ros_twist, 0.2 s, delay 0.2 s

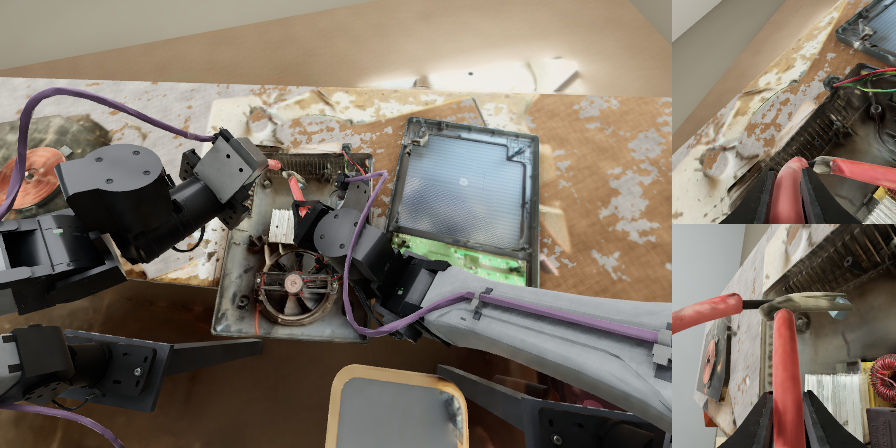R 282 80 102, 62 69 -38, 9 -54 -84, 14. L 316 143 170, 82 -40 -41, -56 -72 -41, 13. Camera 103 -27 513, 36 11 -93, 12 -99 -7

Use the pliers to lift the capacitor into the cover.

right_twist: {linear: {x: 0.008, y: -0.050, z: 0.053}, angular: {x: -0.01, y: 0.02, z: -0.08}}
right_gripper: {position: 0.000}
left_twist: {linear: {x: 0.012, y: -0.051, z: 0.053}, angular: {x: 0.02, y: 0.00, z: -0.08}}
left_gripper: {position: 0.000}
